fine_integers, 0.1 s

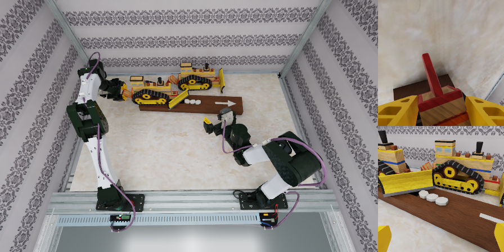R 358 -117 131, 89 44 -10, 44 -90 1, 93. L 538 354 84, 32 -38 -87, 93 -2 36, 41. Camera -102 2 848, 49 1 -87, -1 -100 -1
35819,-11673,13098,-20757,-4903,-18752,9299,53801,35382,8352,19395,17596,-275,4115

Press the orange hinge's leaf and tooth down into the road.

35837,-11689,13093,-20767,-4888,-18750,9275,53610,34769,9102,20705,18093,1213,3896
